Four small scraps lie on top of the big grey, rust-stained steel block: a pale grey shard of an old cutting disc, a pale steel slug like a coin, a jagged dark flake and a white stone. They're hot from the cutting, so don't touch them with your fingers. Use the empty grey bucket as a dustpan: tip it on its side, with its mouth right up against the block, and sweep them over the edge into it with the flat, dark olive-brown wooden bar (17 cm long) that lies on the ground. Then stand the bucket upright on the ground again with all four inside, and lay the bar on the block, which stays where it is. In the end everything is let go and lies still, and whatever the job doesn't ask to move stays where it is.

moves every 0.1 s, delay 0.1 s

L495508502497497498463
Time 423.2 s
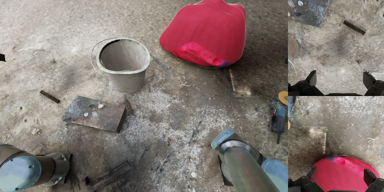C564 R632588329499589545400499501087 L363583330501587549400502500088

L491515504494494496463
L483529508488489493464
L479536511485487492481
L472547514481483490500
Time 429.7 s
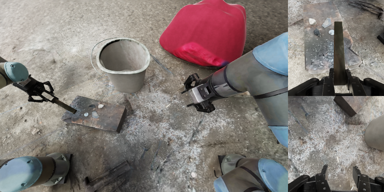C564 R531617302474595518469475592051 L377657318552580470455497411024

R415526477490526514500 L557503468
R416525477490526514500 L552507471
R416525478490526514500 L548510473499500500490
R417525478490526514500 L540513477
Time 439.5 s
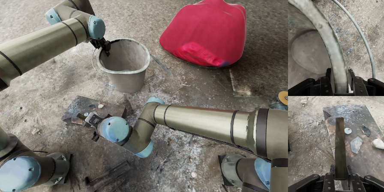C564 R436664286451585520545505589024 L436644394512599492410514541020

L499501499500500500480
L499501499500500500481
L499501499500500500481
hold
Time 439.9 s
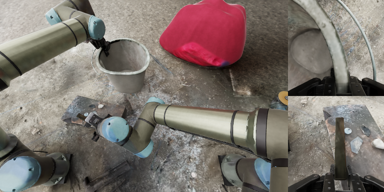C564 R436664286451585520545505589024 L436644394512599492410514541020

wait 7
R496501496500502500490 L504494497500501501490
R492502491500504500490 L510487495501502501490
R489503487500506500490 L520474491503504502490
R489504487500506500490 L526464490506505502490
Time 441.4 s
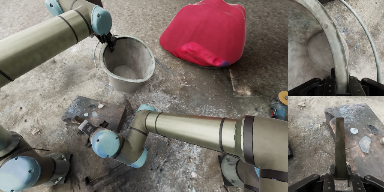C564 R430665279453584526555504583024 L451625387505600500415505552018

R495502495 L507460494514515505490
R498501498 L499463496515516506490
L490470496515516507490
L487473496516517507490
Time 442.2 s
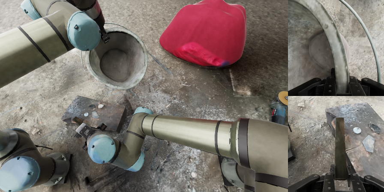C564 R429665277454585527557504582024 L445608383497593537445468577018

L479495487515517507490
L481495485516516506490
L484499482516516506490
L486499481516517506490
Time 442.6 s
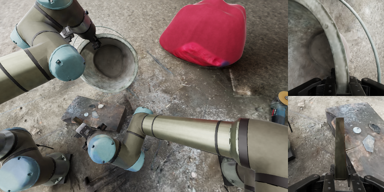C564 R429665277454585527557504582024 L438607378499584554465449578018

L491504477515517507490
L495506476515517507490
L500511472515516507490
L501514470516517506490
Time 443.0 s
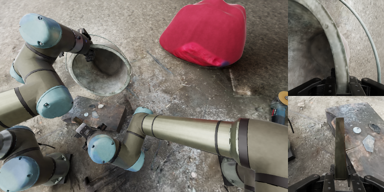C564 R429665277454585527557504582024 L435610369505572569488432572018

L501517465515517506490
L499518463515517506490
L497518464515516506490
L496519466515515506490
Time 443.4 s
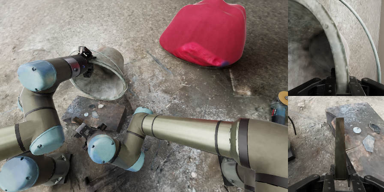C564 R429665277454585527557504582024 L435618356515559579508419559018

L496513472510510504490
L496507478505505502490
L497501485
L497502488
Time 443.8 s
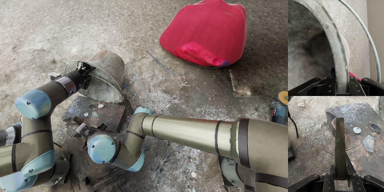C564 R429665277454585527557504582024 L434621347520552583517415550019

L498501493
L499502497
L500503499
L500503499
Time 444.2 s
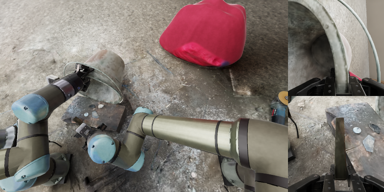C564 R429665277454585527557504582024 L433621346521552583516415549020

L500502499
L500502499
L500502499
L500502499
L500502499
L500502499
L500502499
L500502499
L500502499
R501503500498500500490 L500502499
R503506500496501499490 L500502499
R503506501496501499490 L500502500
R503505502497501499490 L500502500
R507503521498503499490 L500502499
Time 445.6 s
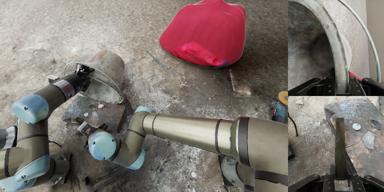C564 R430667278455586524557507582024 L433621346520552583516415549020

R513504540498507498490 L500502499
R521504560499510498490 L500502499
R524504566499511498490
R530505570499511498490
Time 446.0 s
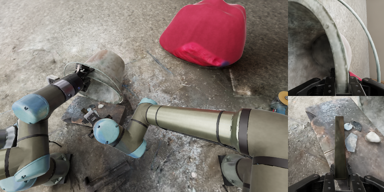C564 R436669296460587527566507575024 L433621346520552583516415549020

R532504570499511498490
R525502546500515499490
R517501523501519499490
R504492501502513501490
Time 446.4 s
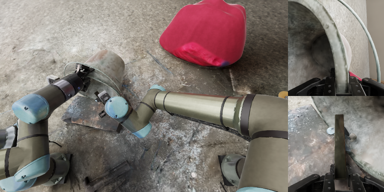C564 R446670314467588534579506561024 L433621346520552583516415549020

R497484496502504502490
R488484480502493502490
R483491468502489501490
R479496458503485500490
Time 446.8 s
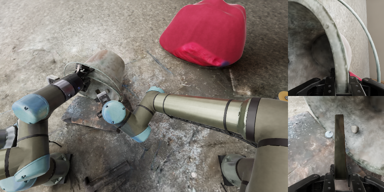C564 R443665309465587535578506563024 L433621346520552583516415549020

R479496458503484500490
R484500465502487500490
R488505474501490500490
R494505487501496500490
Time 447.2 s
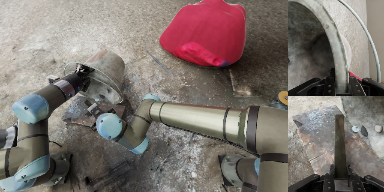C564 R437665296459586532567504575024 L433621346520552583516415549020

R497505494
R500502499
R500502499
R500502499
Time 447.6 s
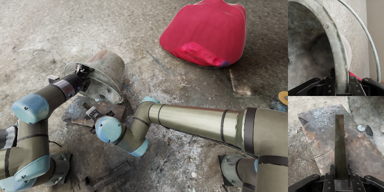C564 R437666295459586532565503576024 L433621346520552583516415549020

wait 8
R497502499497500499490
R494505497494500498490
R493505497493500497490
R494504498494500497490
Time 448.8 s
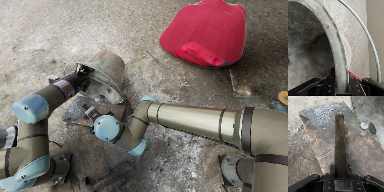C564 R435667293461588527565506576024 L433621346520552583516415549020

R498503499496500498490
R501504499497500498490
R509504517498503498490
R515503534499506498490
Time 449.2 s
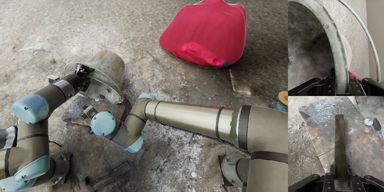C564 R435669293464590523566507575024 L433621346520552583516415549020

R523502553499509499490
R526503557500509499490
R521502540500511499490
R513499519501513499490
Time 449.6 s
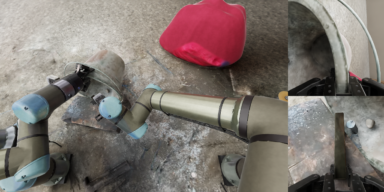C564 R443670312468591526574507567024 L433621346520552583516415549020

R503492501501509501490
R497483497502503502490
R490483483502495502490
R487489472503491501490
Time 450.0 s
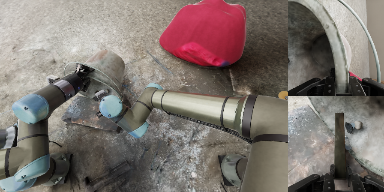C564 R443666311468590530578507562024 L433621346520552583516415549020

R485494465503488500490
R485495465503488500490
R488499472502491500490
R492504479502493500490
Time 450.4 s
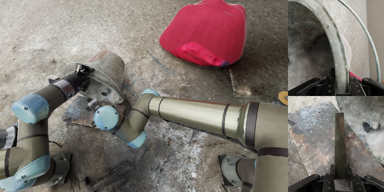C564 R438665298464589528568504573024 L433621346520552583516415549020

R496504490501497500490
R499503496
hold
hold
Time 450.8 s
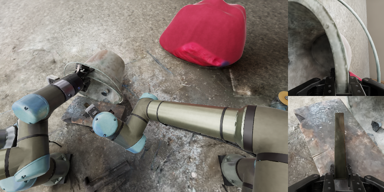C564 R437666296464589528566504575024 L433621346520552583516415549020

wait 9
R500502500499500499490 L502497506497500501490
R500506499498500498490 L504493512494500502490
R500507499497500498490 L508485525489500503490
R500508499498500498490 L510479532486500503490
R500505500 L514474544481500505490
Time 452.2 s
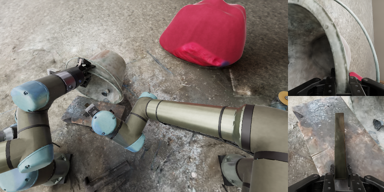C564 R437668296466590526566504575024 L435617353518562576519422559018

R500503499 L516473550479500506490
L519478549478491501490
L520484542480483497490
L521489533482475493490
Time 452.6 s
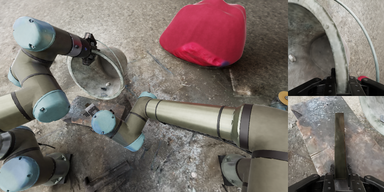C564 R437669296466591526566504575024 L442610370510581558514442580018

L520491530483474493490
L522495524484473492490
L523497521484473492490
L524500516484473492490
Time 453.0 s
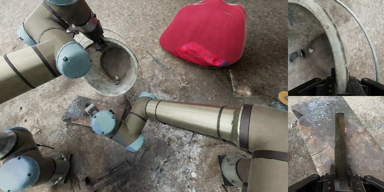C564 R437669296466591525566504575024 L449609379501591541481460590018

L524501515484473492490
L525507510484473493490
L525511507484473493490
L521516503484473492490
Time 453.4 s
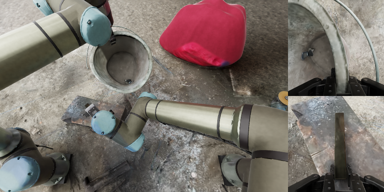C564 R437669296466591525566504575024 L458611383499598520448482584018

L518518502484473492490
L507522500484473492490
L499525499484473492490
L486530502485475493490
